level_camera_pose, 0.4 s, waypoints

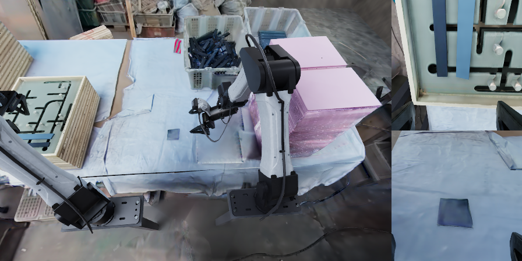R 10 657 431, -86 50 -6, -6 1 100, 97. L -556 516 324, 0 100 -5, -7 5 100, 70. Camera 768, 3 86 51, 100 -4 0
R503664358414550494494501600097 L361629331500600495493505600070

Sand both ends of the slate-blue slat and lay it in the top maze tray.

R503664358414551494494501600098 L361623334496600499494501600071
